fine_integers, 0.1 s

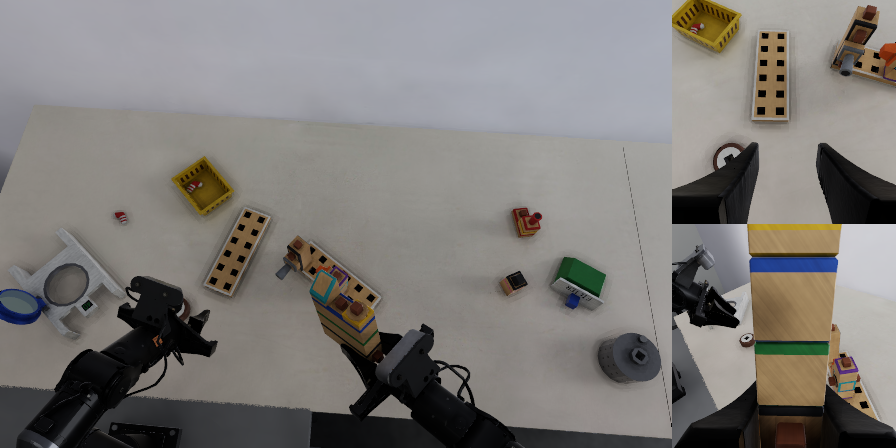R 185 -65 241, 55 74 -39, 75 -64 -16, 31. L 232 218 160, 57 -19 -80, -33 -95 0, 44. Camera 71 -36 966, 39 2 -92, 6 -100 0
18454,-6522,24105,-20672,-8209,-12521,3113,23235,21759,15983,28448,-4775,9567,4380

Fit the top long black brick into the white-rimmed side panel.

19999,-6799,22420,-22630,-6077,-10495,0,23408,21700,16069,28334,-4883,9773,4404
